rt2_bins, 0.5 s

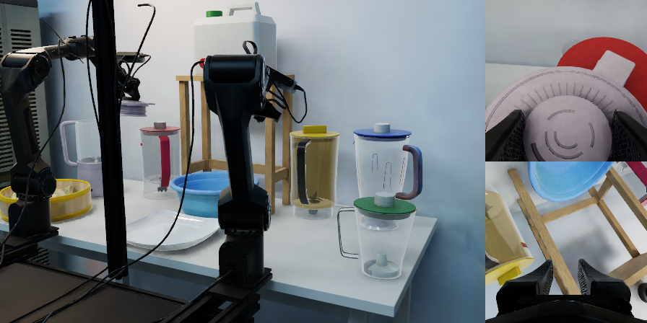R 325 -155 306, 80 38 -46, -15 87 47, 30. L 404 323 339, 74 7 -67, 6 -100 -3, 49. Camera -817 -725 421, 87 46 -18, 47 -88 -1

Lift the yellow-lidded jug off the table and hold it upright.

0 134 104 103 104 149 105 156 136 177 134 126 130 158 237
